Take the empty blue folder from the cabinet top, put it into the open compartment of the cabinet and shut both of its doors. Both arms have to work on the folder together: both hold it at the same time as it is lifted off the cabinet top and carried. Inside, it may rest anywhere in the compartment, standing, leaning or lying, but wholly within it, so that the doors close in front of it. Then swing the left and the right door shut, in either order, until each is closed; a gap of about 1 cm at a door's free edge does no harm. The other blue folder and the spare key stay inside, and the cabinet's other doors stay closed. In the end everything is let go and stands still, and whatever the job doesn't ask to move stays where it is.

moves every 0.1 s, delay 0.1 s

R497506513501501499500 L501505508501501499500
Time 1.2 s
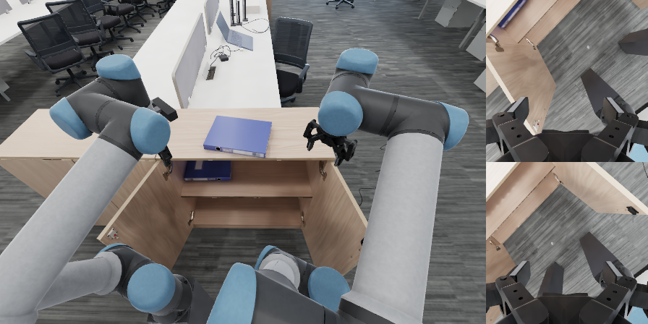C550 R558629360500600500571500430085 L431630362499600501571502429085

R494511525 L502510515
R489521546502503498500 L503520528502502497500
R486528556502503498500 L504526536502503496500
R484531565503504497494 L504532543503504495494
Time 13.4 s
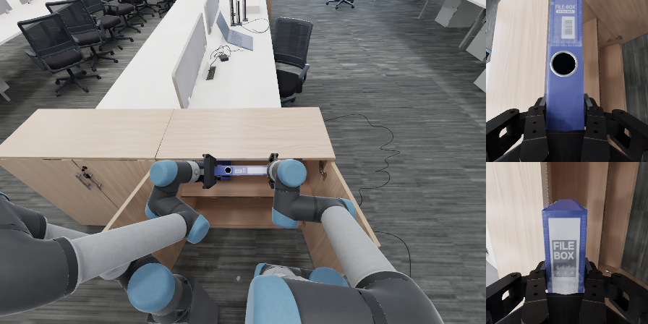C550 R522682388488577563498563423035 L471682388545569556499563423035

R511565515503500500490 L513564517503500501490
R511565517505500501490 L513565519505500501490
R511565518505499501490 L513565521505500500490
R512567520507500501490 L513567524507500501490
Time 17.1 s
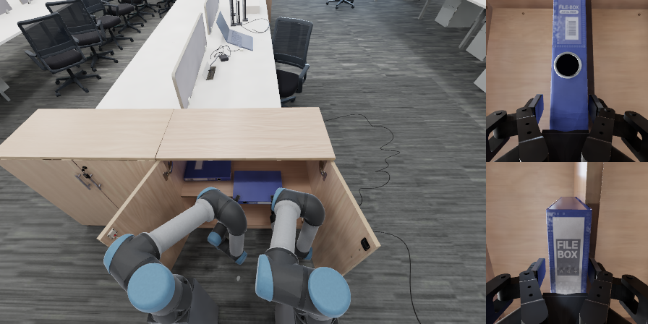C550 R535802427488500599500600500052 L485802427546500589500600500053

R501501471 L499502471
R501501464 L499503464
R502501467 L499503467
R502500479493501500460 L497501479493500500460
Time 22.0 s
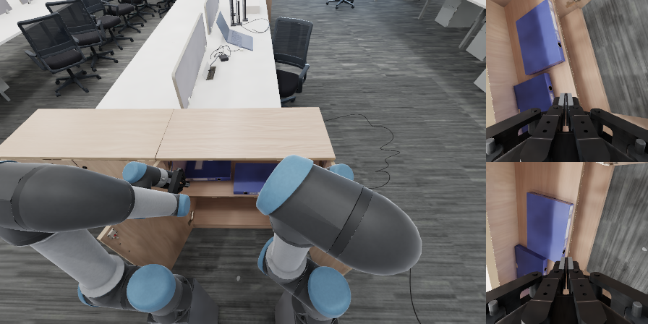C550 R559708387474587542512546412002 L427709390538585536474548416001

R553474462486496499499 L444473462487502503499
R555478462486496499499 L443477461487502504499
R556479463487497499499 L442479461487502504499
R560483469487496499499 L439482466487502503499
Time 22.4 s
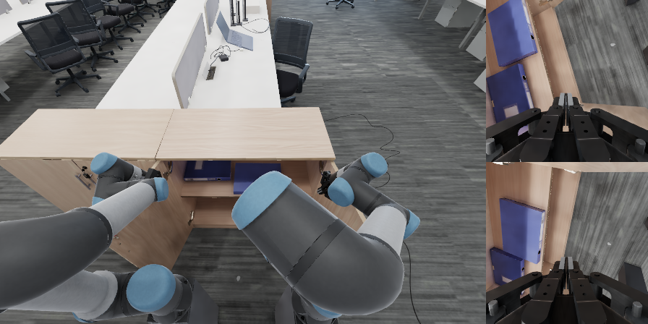C550 R577699372472593525517530406002 L406700377535592520469532410001

R563486475487497499499 L437484470488502503499
R567493488488497499499 L432489484488501503499
R568498496489497499499 L430495493488501504499
R568505506490497499499 L429503507489501503499
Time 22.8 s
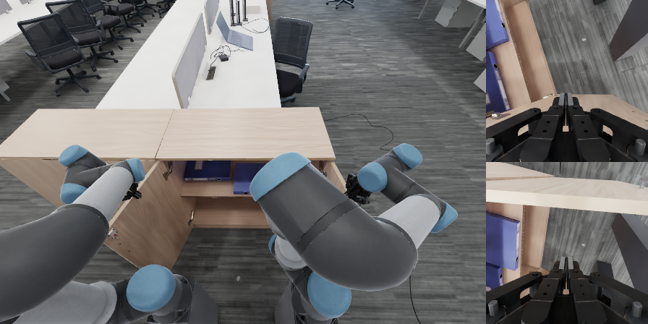C550 R600694363473596509520515403002 L382695368530595505466516407001

R566508509490497499499 L431508514490502502499
R551521510492498500499 L444520516492501502499
R537531507494499500499 L456529513493501502499
R515541503 L480540506496500501499
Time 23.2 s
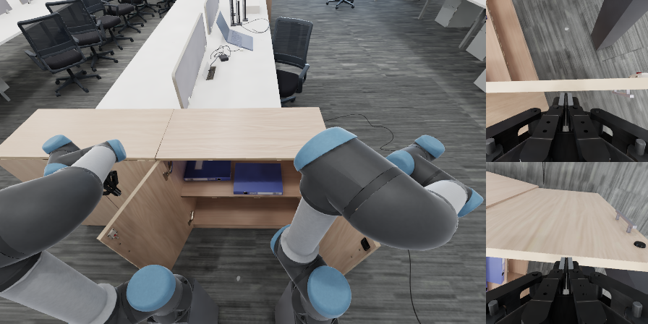C550 R621699365473596497523504403002 L360698373527596494464504407001

R504542500 L493543503
R496538499 L504541499
R494534498 L505536499
R495521498 L504522500
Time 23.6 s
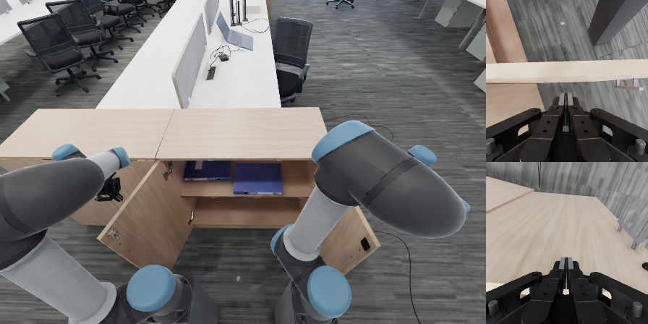C550 R624712366474596496523502403002 L356712374526596492464502407001

R495512498 L503511500
R496505498 L501502501
R496505498 L501502501
R496504498 L501502501
R496504498 L501502501
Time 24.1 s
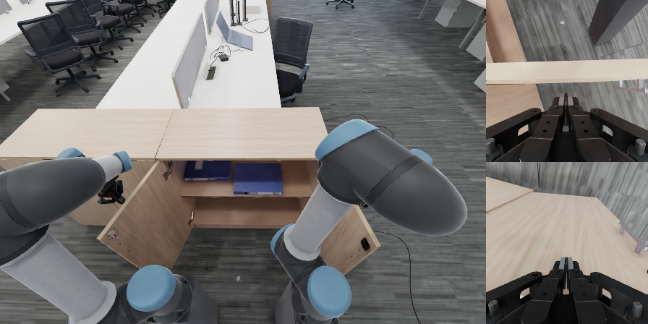C550 R623715366474596496523502403002 L357716373526596491464501407001

R497503499
R498503499
R498502499
hold
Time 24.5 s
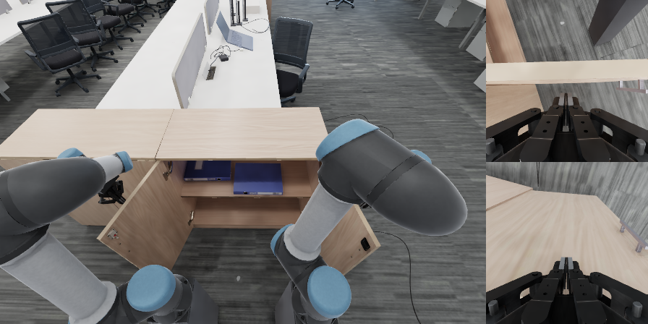C550 R622716365473596495523502403002 L357716374526596491464501407001

hold
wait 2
R494500499501500501499 L506500498501500500499
R489499497 L512500495
R483499496502500501499 L518499493502499499499
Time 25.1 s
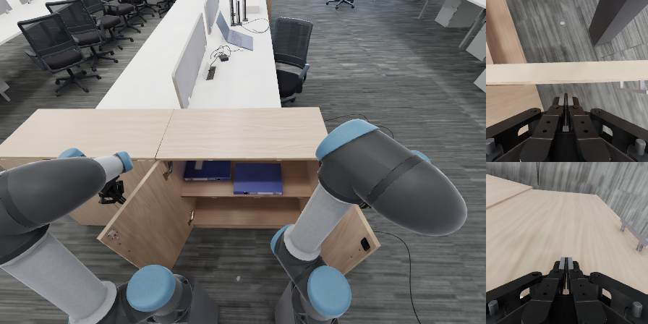C550 R621716365472596496523502403002 L358716373526596492464502407001

R482498495502501501499 L519498493502499498499
R476498495503502503499 L524498493503498497499
R473498495503503503499 L528498492502497496499
R466498496504503504499 L537498491503496496499
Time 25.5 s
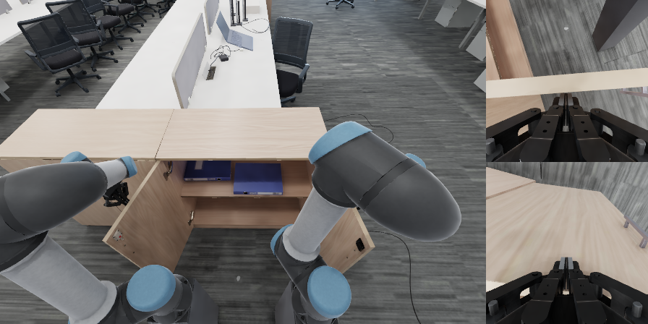C550 R613716364470595499522506403002 L366716371529595494466505406001

R462498496504504504499 L542498491504496495499
R453497498506504505499 L551498494507495495499
R449497500507505504499 L554498497508494495499
R446497506509505504499 L558498502509493496499
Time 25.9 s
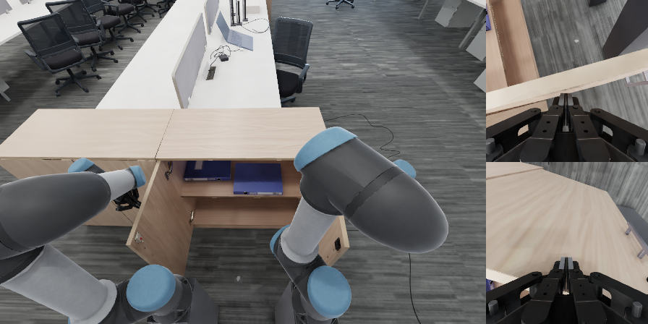C550 R599716363465593506517512402002 L381716368535594502472512405001

R447498509510505503499 L558498505509494496499
R448498514510505502499 L557498510510494497499
R449498517510506501499 L556498514510494498499
R450498522511506500499 L554499520511493499499
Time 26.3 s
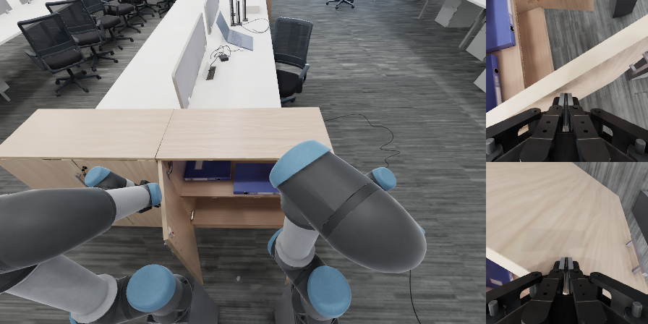C550 R580715367463591519510525404002 L402715370539591515481524405001

R451498524511506500499 L553499523511493500499
R454499529511506499499 L550499527511492501499
R456499532511506498499 L548499530511492502499
R459499536512506497499 L544500535511492503499
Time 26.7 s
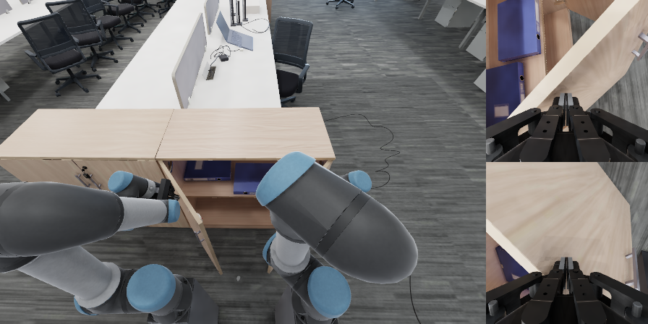C550 R563715377466588534503537407002 L421715378537587531490537408001

R460499537511506496499 L542501538511493505499
R464500540510507495499 L537501542510493506499
R467501542510507494499 L534501544510492507499
R473500543510507493499 L528500545509492507499
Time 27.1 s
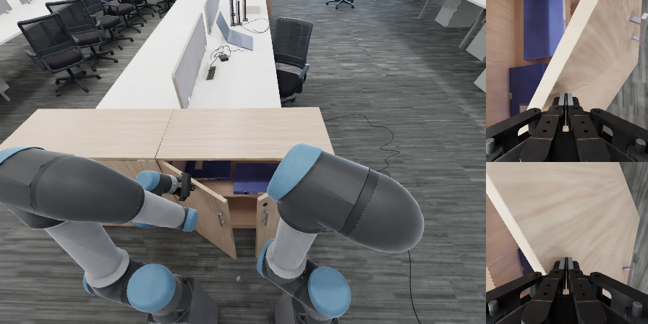C550 R549715391475584548499549413002 L436715392529584546496549413001

R477499544509506492499 L524500544509492508499
R483498543508506492499 L518500542508493508499
R487498542507506493499 L515500540507494508499
R491497538506505493499 L511500536505494507499
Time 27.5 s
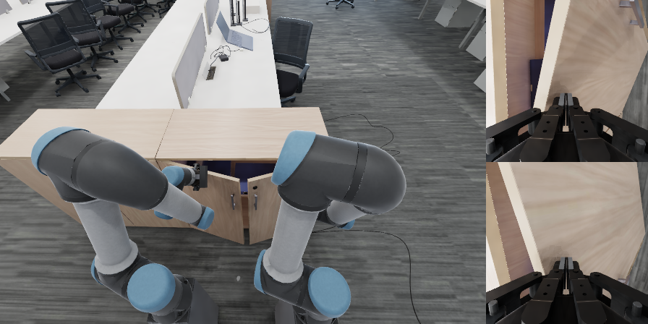C550 R542716405487581558498558418002 L445715408516580558498559419001

R492497536505504493499 L508500533504495507499
R495497531505504494499 L505501527504495506499
R496497529504504495499 L504500524503496505499
R498497523504503496499 L502500519502497504499
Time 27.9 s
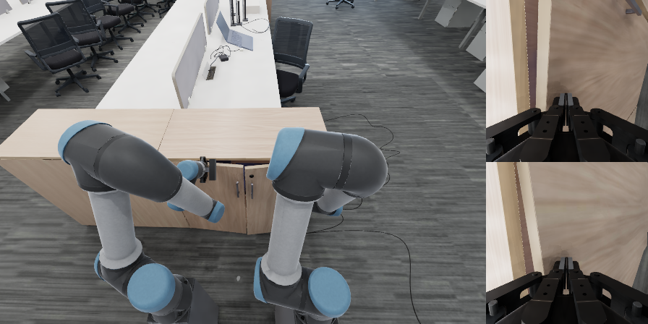C550 R539716416496578562498562422002 L449716419506578563499563422001

R499497521503502496499 L501500516501498504499
R500497513502501498499 L500501508
R500496509 L500500503
R501496505
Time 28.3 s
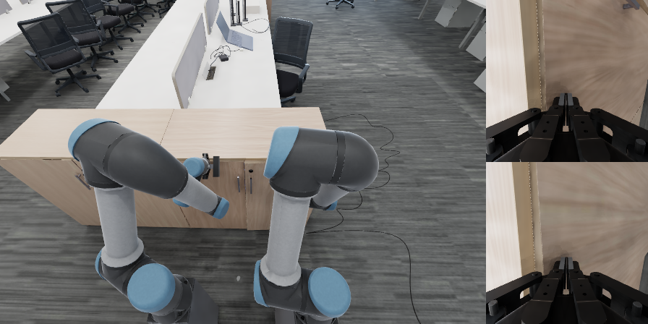C550 R539716420501577563499563423002 L450716424501577564498564423001

R501496506
R501495506
R501497504
R501498502
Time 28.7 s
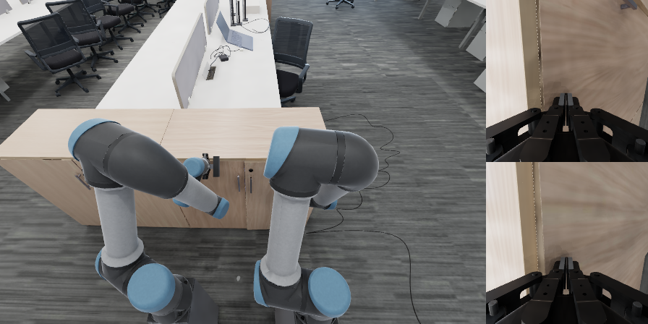C550 R539716421501577564499564423002 L450716424501577564498564423001

R500499501
R500499501
hold
R500499501
R500500502
R500500502
R500500502
hold
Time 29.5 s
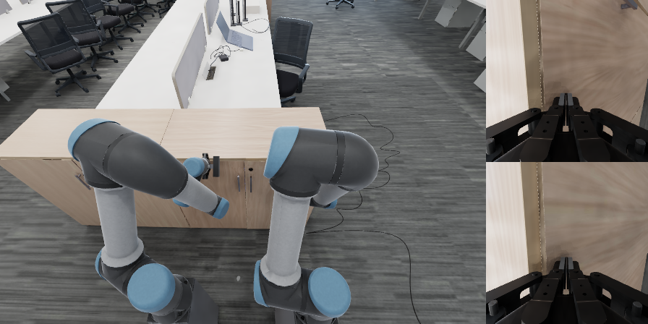C550 R539715422501577564499564423002 L450715424501577564498564423001

hold
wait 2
R500496488500500500514 L500496488500500500514
R501492475500500500505 L500491475500500500505
R501481463500500500522 L501481464500500500521
